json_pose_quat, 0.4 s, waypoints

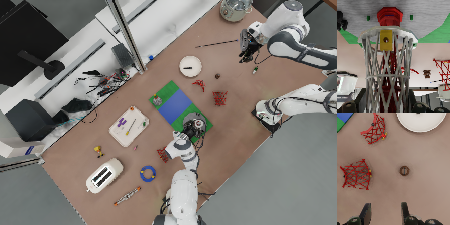R 438 -459 348, -1 13 -99, 69 -72 -10, 42. L 306 4 151, -2 -86 -51, 100 -3 0, 53. Camera 409 205 1181, 10 -9 -99, -68 -74 0
{"right": {"position": [0.438, -0.459, 0.348], "rotation": [0.061, -0.926, -0.372, -0.018], "gripper": 0.042}, "left": {"position": [0.306, 0.004, 0.151], "rotation": [0.346, 0.623, 0.606, -0.354], "gripper": 0.053}}

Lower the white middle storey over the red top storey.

{"right": {"rotation": [0.063, -0.924, -0.376, -0.021]}, "left": {"position": [0.309, 0.001, 0.150], "rotation": [0.348, 0.619, 0.605, -0.360], "gripper": 0.013}}
